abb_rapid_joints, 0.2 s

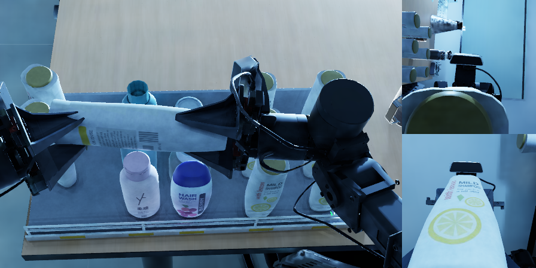R joints 20 91 69 26 -66 92, 334 -7 337, 5 100 1, 0 1 -100, 59. L joints -7 71 54 15 54 -87, 336 124 338, 49 -87 -1, 1 -1 100, 50. Camera 5 1 872, 52 -4 -85, -1 -100 4
T_ROB_R: MoveAbsJ [20.0,90.7,68.5,26.5,-66.5,92.1], vmax, fine, tool0;
T_ROB_R: g_MoveTo 58.7;
T_ROB_L: MoveAbsJ [-7.2,71.3,54.5,14.9,54.5,-86.7], vmax, fine, tool0;
T_ROB_L: g_MoveTo 49.5;

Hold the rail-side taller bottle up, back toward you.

T_ROB_R: MoveAbsJ [19.9,90.6,68.5,26.4,-66.5,91.9], vmax, fine, tool0;
T_ROB_R: g_MoveTo 18.1;
T_ROB_L: MoveAbsJ [-7.3,71.2,54.2,15.1,53.5,-86.6], vmax, fine, tool0;
T_ROB_L: g_MoveTo 15.8;
